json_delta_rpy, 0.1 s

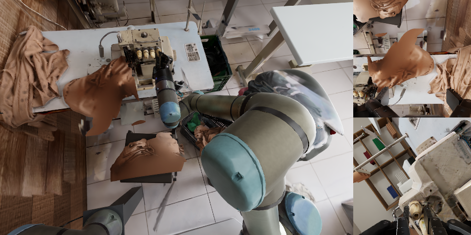R 686 33 184, 99 2 -16, -15 56 -82, 26. L 373 412 436, 49 0 -87, 0 100 0, 88. Camera 229 64 702, 29 -12 -95, -15 -99 8

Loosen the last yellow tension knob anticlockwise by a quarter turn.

{"right": {"position": {"x": -1.2, "y": 0.0, "z": -0.2}, "grip": 0.00}}
